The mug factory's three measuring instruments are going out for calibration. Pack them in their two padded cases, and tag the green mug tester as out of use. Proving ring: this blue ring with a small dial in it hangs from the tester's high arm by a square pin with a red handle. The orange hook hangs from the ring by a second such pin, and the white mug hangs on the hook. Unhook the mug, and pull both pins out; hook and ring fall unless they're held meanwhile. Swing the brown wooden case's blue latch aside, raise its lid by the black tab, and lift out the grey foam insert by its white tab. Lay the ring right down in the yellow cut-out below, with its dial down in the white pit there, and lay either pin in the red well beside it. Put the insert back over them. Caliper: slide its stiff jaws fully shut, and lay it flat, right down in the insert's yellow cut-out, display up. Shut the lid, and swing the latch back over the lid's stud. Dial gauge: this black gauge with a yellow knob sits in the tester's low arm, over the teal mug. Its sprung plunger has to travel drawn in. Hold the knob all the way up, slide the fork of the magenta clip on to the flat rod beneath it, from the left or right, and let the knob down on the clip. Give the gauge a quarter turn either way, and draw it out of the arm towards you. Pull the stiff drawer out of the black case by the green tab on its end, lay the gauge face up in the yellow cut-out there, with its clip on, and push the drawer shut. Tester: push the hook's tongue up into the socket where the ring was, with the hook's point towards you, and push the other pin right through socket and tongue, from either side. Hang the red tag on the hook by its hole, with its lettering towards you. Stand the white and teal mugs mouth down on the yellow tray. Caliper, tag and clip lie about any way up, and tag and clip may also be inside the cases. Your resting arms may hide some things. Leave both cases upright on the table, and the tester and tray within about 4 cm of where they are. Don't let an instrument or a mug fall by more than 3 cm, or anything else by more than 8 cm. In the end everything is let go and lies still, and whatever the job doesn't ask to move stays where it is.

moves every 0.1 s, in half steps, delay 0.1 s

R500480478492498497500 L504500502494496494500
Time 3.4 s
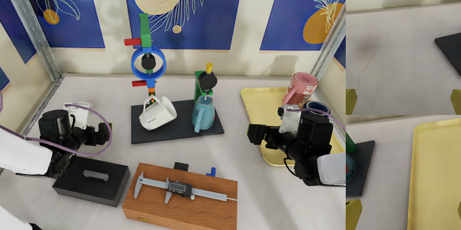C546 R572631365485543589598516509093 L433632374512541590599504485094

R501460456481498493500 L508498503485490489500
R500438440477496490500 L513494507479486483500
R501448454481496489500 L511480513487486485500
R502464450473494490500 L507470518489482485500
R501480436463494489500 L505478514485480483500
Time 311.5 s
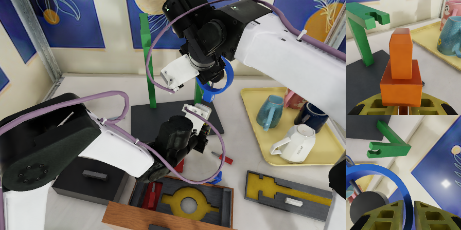C546 R518576372509564576445439558009 L524622364555524580582502443008

R492508503 L489544493491500513494
R494510500 L491540493491500513494
R496512498 L494526496493500509494
R496512498 L498510498
R496512498
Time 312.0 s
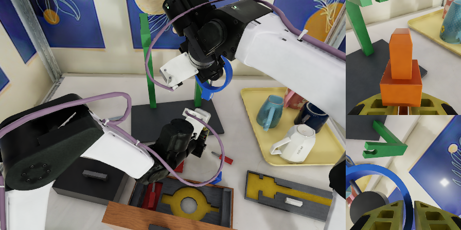C546 R517576373508563577446438557009 L522628363553530579582504443008

R498512498
R498512498 L502494500
R498512498 L502494500
R498508498 L502494500
R498504498 L502494502
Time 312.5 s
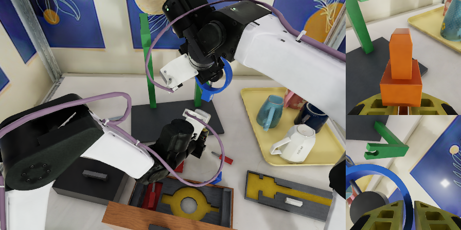C546 R517577372508564577446438557009 L522629363553532579582505443008

L502494502
L502494500
L502494500
L502494500
L502494500
L502494502
L502494500
L502494502
L502494500
L502494500
L502494502
R510486477499504508492 L502494502
R523472452499508514492 L502496500
R533458429498510522492 L500494502
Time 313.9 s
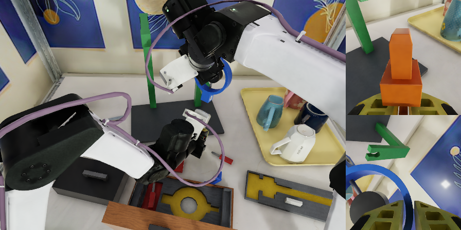C546 R517577372508564576447438558009 L522629363553532579582505443008

R533458435497510520492 L502496502
R533464427496510522492 L502496500
R531482424492512523492 L502496500
R534496411488512523492 L502496500
R523498428487510519492 L500496500
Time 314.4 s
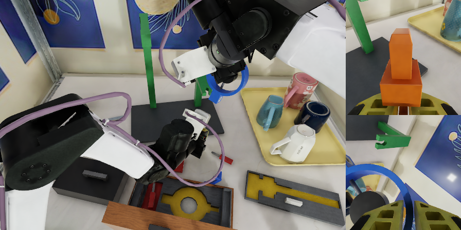C546 R525568360504564577461430560009 L522629363553532579582505443008

R525502426488512523492 L485476519506490498494
R528510422486514527492 L469458538512480495494
R528520420484514527492 L461446547514474495494
R528524418482516531492 L448428558518468493494
R522528422480518534492 L441412564521462490494
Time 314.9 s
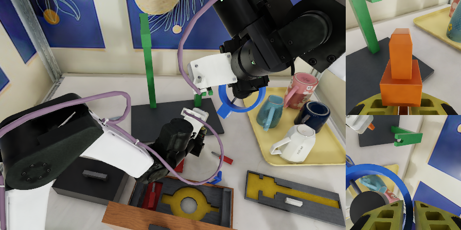C546 R531567347500567574477428565009 L520628365548531582585506448008

R517536431480516532492 L442408560521464490494
R511546435478516532492 L438402559523462490494
R508552439478518532492 L432402555523460490494
R504550446478518530492 L434406551522462492494
R498554450478518530492 L427404547522462492494
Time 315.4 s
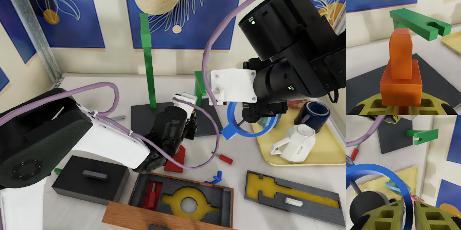C546 R537573335494573569498431573009 L510618375532522592594506466008

R495560452476520532492 L423404544522460492494
R491560457478518530492 L427410539520462495494
R483558463478520534492 L422408536520460495494
R478558468481520536492 L418408534520458495494
R474554474483520535492 L420412528518460495494
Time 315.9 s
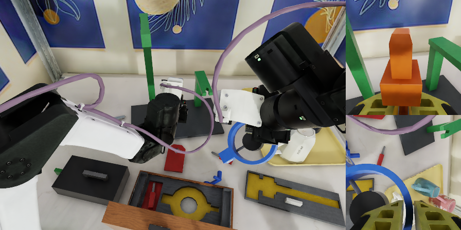C546 R539584327491579560517442579009 L499607382513513598599504486008

R470558476483520537492 L416412526518460493494
R464560481483522537492 L411412520518458493494
R463556483483520535492 L415416516516460495494
R459560485483522537492 L437432511512470497494
R453566485483526541492 L460450505510482499494
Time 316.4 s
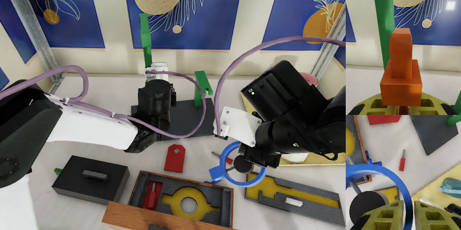C546 R537598322486584553537455581009 L486597386492505600600500508008

R457556487485522537492 L476464502506488502494
R451556488485522539492 L482472501504492502494
R445556492487524543492 L482472501504492502494
R447548494489520541492 L484472501504494502494
R441550492489522543492 L486474501504494502494
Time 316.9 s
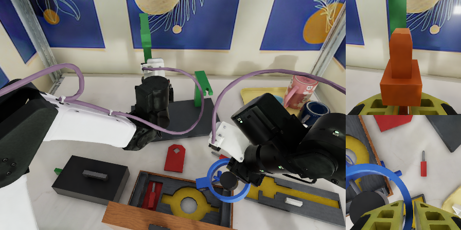C546 R533613320479585548555469578009 L484594387488503599599500512008

R432548497492524549492 L490478501
R436538497493520543492 L494488500
R432530499495520544492
R428518503497518546492 L500504500
R428520503497518544492 L502504500
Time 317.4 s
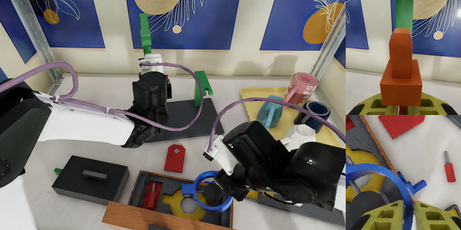C546 R527624318470582548569484570009 L482591387485501599599500515008

R442510504496512534492 L502504500
R450510506498508528492 L502504500
R456512505500506522492 L502504500
R462518501497504518492 L502504500
R466520498497502516492 L502504500
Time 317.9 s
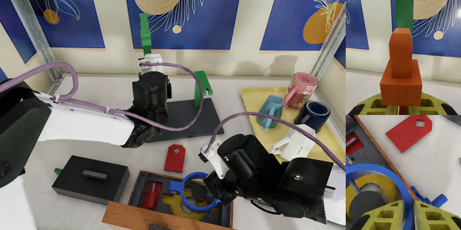C546 R520628318462577551576495565009 L482591387485501599599500515008

R468514500499502516492 L502504500
R468512498499500514492 L502504500
R468512498499500514492 L502504500
R470512500499502512492 L502504500
R474508500499500510492 L502504500
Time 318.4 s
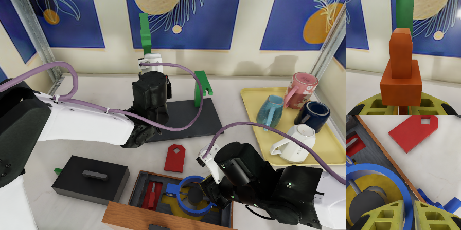C546 R519631318459575551577498564009 L482591387485501599599500515008

R476504500499500510492 L500504500
R480500501499500508492 L502504500
R480500499499500508492 L502504500
R482500499498500506492
R482500499498500506492 L500504500
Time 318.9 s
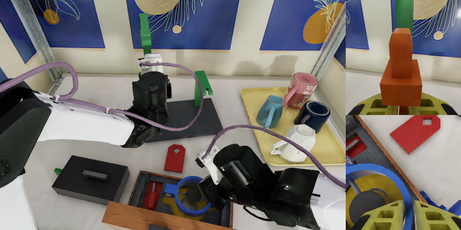C546 R518632318458574552577499564009 L482591387485501599599500515008

R486500499
R490498499
R492498501 L500504500
R494498498
hold
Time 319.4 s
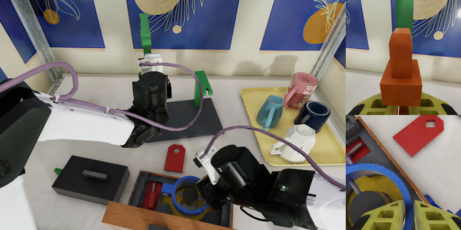C546 R516632318457574552578501563009 L482591387485501599599500515008

hold
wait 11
R498508498496500496492
R496516494494500494492
R496516496494500494492
R498514498496502496492
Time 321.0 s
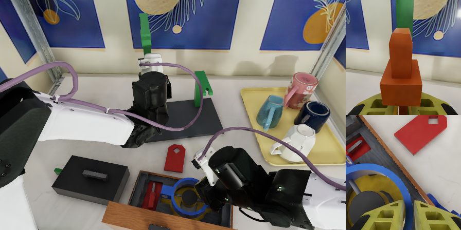C546 R516634318457575550577501564009 L482591387485501599599500515008

R498510502496502496492
R496510502
R496512502
R496512502498500498492
R496510502498500498492
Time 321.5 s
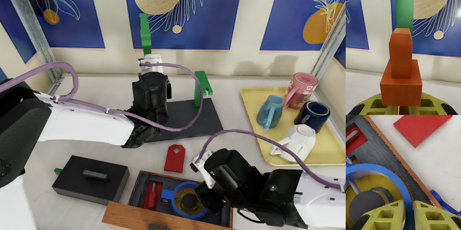C546 R516637317460578548577500564009 L482591387485501599599500515008

R496508502
R496502504
R494498504
R494496504
R494496504
R496496504
R496496504
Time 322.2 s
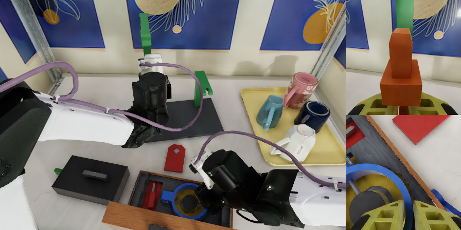C546 R516639317461579547577500564009 L482591387485501599599500515008

R496496504
R496496504
R498498502
hold
hold
hold
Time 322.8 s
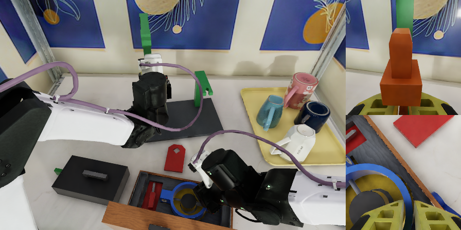C546 R515638318460579548577500564009 L482591387485501599599500515008

R502500500
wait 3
R502504502500502498492
R502510502
R498514502
R496516504500502502492
R500518502
R504524498
R510528493498500498492
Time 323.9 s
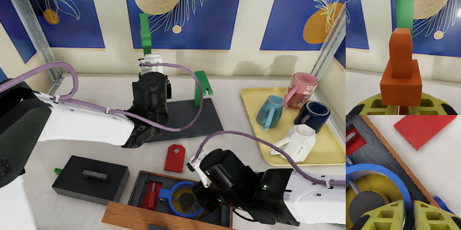C546 R514639319460578548577501563009 L482591387485501599599500515008

R513528491
R515526491498500494492
R517526491497500492492
R517526491495500492492
R517526489495500492492
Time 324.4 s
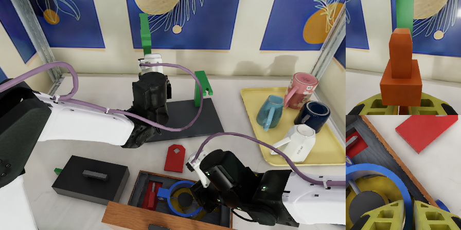C546 R513639319458577549577502563009 L482591387485501599599500515008

R517526489495500492492
R517526491495500492492
R519524489495500492492
R519524489495500490492
R519524489495500490492
R519524489495500490492
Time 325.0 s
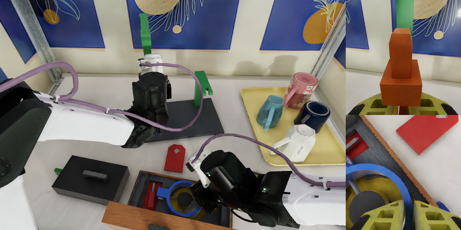C546 R513639319457576549577502563009 L482591387485501599599500515008

R519524489495500490492
R519524489495500490492
R519524489495500490492
R523512486495500490492
R525502484495500490492
R525486486495500492492
R523472486498500494492
R514470493
R502468500502500502492
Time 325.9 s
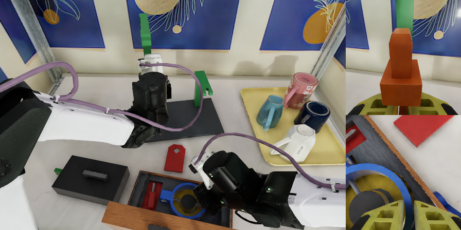C546 R515639317459578548578502563009 L482591387485501599599500515008

R494476504
R492482507502500502492
R492488507502500500492
R492494507500500498492
R492494507
R494494506
R496492504
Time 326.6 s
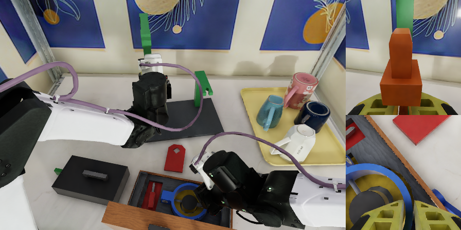C546 R516639317460579547578501563009 L482591387485501599599500515008

R496492504
R496492504
R496492504
R496492504
R496492504
R498492502
R498490502
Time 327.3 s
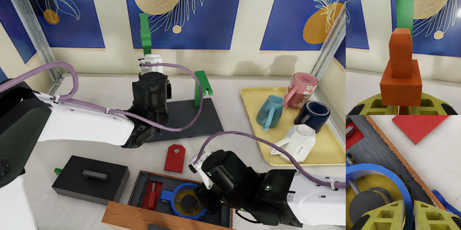C546 R515639317461579547578501563009 L482591387485501599599500515008

R496492502
R496492502
R496492502
R496492502
R496492502
R496492502
R496494502
R496494502
R498494502
R498494502
R498496502
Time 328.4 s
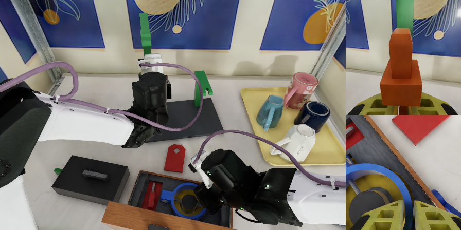C546 R515639317461579547578501563009 L482591387485501599599500515008

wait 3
R498498502
R498498504
R498498504
R498498504
R498504504502500498492
R496508504
R496512504
R494516506502500502492
R496522502
R500528500
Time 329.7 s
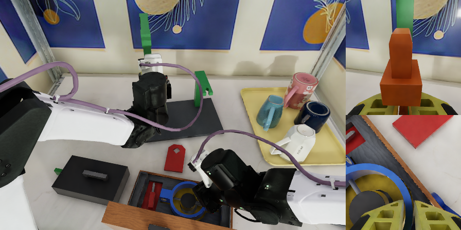C546 R514638318460578548578501563009 L482591387485501599599500515008

R508534495498500496492
R513538491498500494492
R513534489495498492492
R513532491497500492492
R513530491498500494492
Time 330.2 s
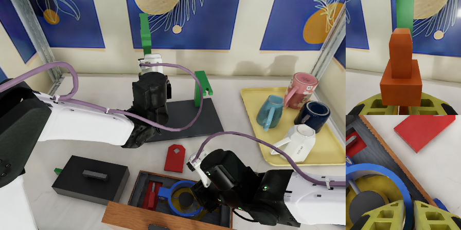C546 R514639319459577549578501563009 L482591387485501599599500515008

R513530491498500494492
R513530491496498494492
R511526491495500492492
R513526491495500492492
R515526489493500490492
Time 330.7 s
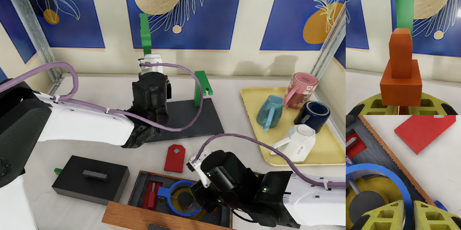C546 R513639319458576550578502563009 L482591387485501599599500515008

R517526489493500490492
R517526487493500490492
R517526487493500490492
R517524487493500490492
R517524487493500490492
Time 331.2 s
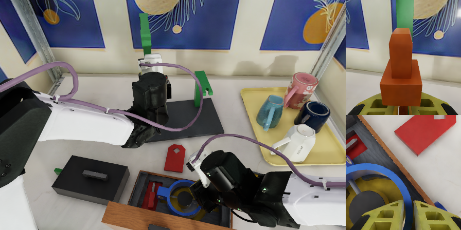C546 R513639319457575550578502563009 L482591387485501599599500515008

R517524487493500490492
R517524487493500490492
R521514484493500490492
R523502482493500490492
R523486484495500492492
R521472484496500494492
R513470491
R504470498500500500492
R492472505
